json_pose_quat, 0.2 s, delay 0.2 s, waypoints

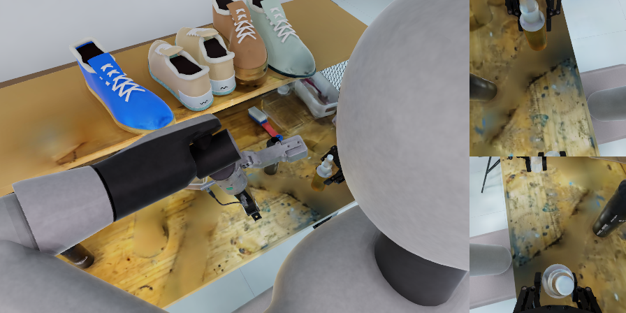R 267 -200 82, 12 67 -74, 97 -23 -4, 37. L 282 12 82, -6 -34 -94, -99 17 0, 21. Camera 15 208 724, 52 -28 -81, -48 -88 0
{"right": {"position": [0.267, -0.200, 0.082], "rotation": [0.241, -0.735, -0.573, -0.272], "gripper": 0.037}, "left": {"position": [0.282, 0.012, 0.082], "rotation": [0.134, 0.635, -0.752, 0.112], "gripper": 0.021}}

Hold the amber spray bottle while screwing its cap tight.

{"right": {"position": [0.269, -0.201, 0.060], "rotation": [0.241, -0.733, -0.574, -0.273], "gripper": 0.000}, "left": {"position": [0.282, 0.011, 0.082], "rotation": [0.136, 0.636, -0.751, 0.114], "gripper": 0.000}}
